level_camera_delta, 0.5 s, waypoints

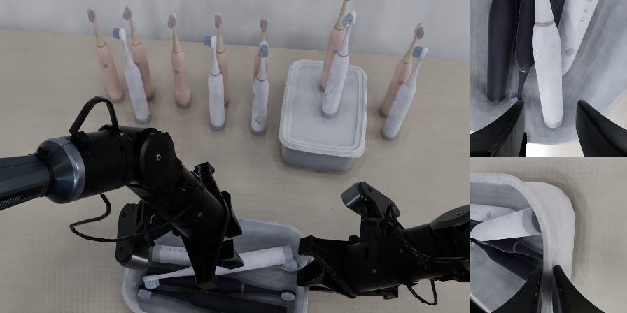R 98 660 239, -63 77 11, 76 64 -13, 7. L -7 634 274, 43 90 -3, -5 6 100, 41. Camera 727, 0 84 55, 100 0 0

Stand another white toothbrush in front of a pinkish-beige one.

R500500500500500500495 L520545498483487499501
